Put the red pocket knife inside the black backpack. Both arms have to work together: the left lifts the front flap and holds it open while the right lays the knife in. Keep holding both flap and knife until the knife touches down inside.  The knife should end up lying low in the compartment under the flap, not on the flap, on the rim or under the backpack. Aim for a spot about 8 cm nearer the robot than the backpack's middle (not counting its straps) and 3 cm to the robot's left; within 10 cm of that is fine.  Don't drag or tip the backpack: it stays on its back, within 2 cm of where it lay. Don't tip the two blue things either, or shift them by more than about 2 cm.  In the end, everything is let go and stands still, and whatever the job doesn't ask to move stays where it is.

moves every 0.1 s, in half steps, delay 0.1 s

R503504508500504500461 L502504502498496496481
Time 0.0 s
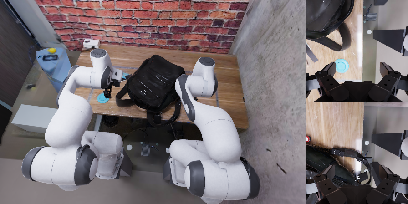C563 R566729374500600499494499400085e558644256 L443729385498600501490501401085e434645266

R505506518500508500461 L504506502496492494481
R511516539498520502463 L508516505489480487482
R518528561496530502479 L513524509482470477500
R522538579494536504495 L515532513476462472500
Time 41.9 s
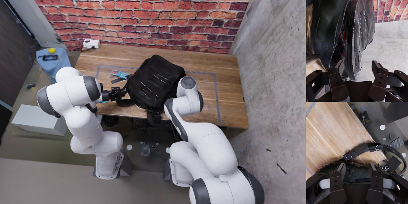C563 R555742374511597521433523429046e563650247 L458760403590525535522403512056e428641328

R494500500 L498476468494502496500
R496500500 L500480468494502498500
L502484468494502498500
L502486468494502498500
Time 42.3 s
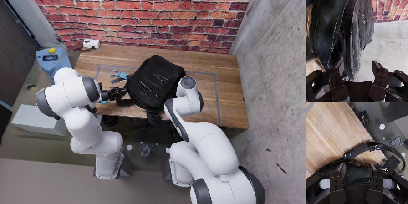C563 R554742374510597521433523429046e563650247 L458759403590525535522403512056e428640326

L502486468494502498500
L500488470494502498500
L500488470494502498500
L500488470494502498500
L500488470494502498500
L500488470494502498500
L500486474
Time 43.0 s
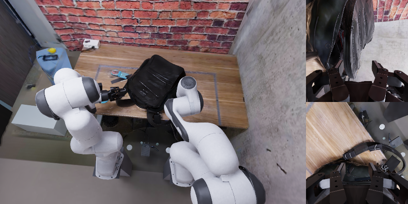C563 R554742374510597521433522429046e563650247 L458759402591525534522403513056e428640325

L501488482
L501492492
L502498496
hold
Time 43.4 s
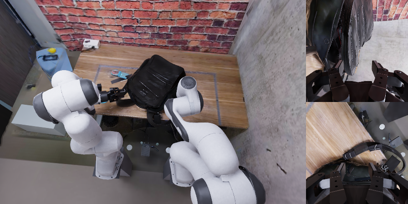C563 R554742374510597521433522429046e563650247 L458757399591524534521403514056e428639322

L500504498
L500504500
hold
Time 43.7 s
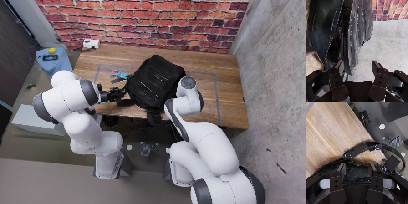C563 R554742374510597521433522429046e563650247 L458757399591524534520403514056e428639322

done
